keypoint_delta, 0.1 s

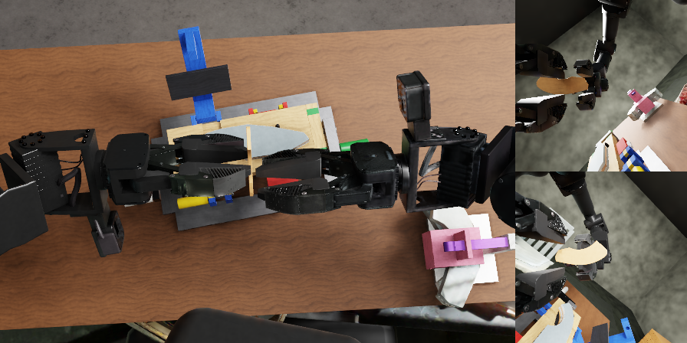R 8 782 145, -100 0 -7, -4 76 65, 43. L -21 764 167, 100 0 6, -4 71 71, 28. Camera 1266, 0 98 20, 100 0 0

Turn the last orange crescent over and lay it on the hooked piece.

R495499500500500500500500500 L500500500500495495500506505
